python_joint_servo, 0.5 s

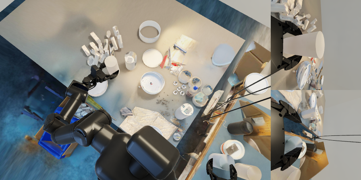R joints 63 -36 -26 -113 -38 -16 24, 286 -397 201, 88 33 -34, 35 -94 0, 105. L joints 34 33 23 -93 33 -4 -27, 383 491 147, 92 -16 -35, -17 -98 -1, 79. Camera 60 57 1280, 23 18 -96, 60 -80 0
right.servo_j([1.102, -0.622, -0.459, -1.969, -0.662, -0.283, 0.418])
right.gripper.move(0.105)
left.servo_j([0.588, 0.574, 0.408, -1.619, 0.571, -0.077, -0.467])
left.gripper.move(0.079)

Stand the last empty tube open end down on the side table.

right.servo_j([1.002, -0.582, -0.330, -1.939, -0.410, -0.467, 0.442])
left.servo_j([0.647, 0.562, 0.360, -1.724, 0.358, -0.250, -0.434])
left.gripper.move(0.062)
